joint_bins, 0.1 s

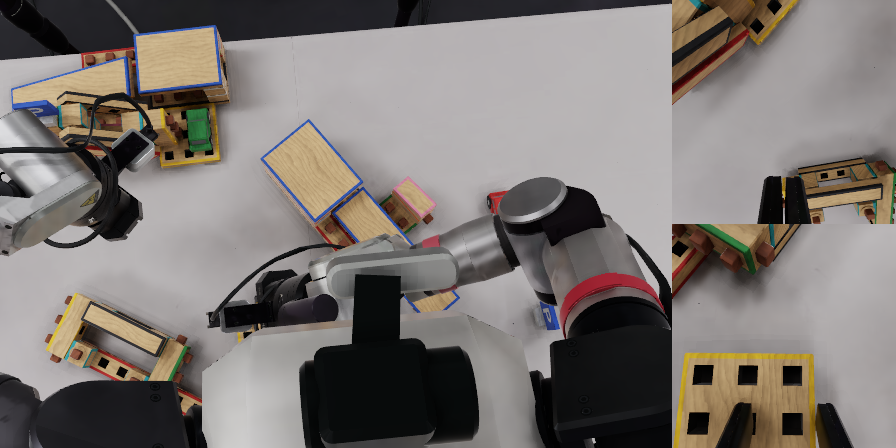R joints -60 -18 96 -89 -28 41 -75, 136 120 50, -1 49 -87, 100 3 1, 40. L joints -64 80 -76 -109 -108 -57 -97, 297 314 173, 0 0 -100, -67 -74 0, 0. Camera 82 21 1224, 15 -2 -99, -10 -100 0

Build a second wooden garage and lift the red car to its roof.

123 120 122 106 127 144 135 0 128 128 128 128 128 128 128 0
